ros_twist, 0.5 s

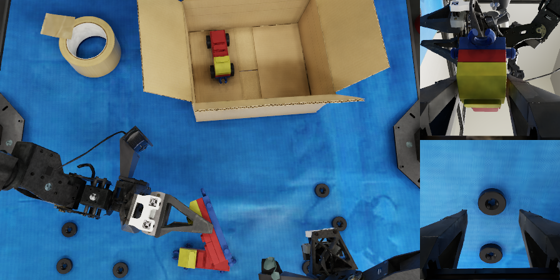R -232 -191 39, -1 -1 -100, 99 12 -1, 42. L -150 14 156, -21 -98 0, 0 0 100, 31. Camera -135 11 681, 21 -2 -98, 1 -100 2

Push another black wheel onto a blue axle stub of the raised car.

right_twist: {linear: {x: 0.000, y: -0.002, z: -0.025}, angular: {x: -0.01, y: 0.00, z: 0.00}}
right_gripper: {position: 0.043}
left_twist: {linear: {x: -0.001, y: 0.000, z: 0.000}, angular: {x: 0.00, y: 0.00, z: 0.00}}
left_gripper: {position: 0.020}
